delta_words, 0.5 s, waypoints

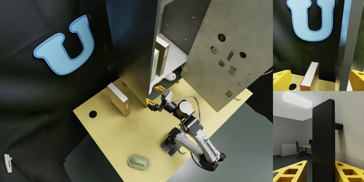R 559 744 458, -6 -47 -88, -100 -1 8, 29. L 78 824 400, -81 -8 59, 59 -2 81, 73. Camera 1264, 0 89 45, 100 0 0

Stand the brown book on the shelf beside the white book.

R right 0 tipaway 0 open 1 L left 56 down 63 near 9 cw 1 tipleft 3 open 1
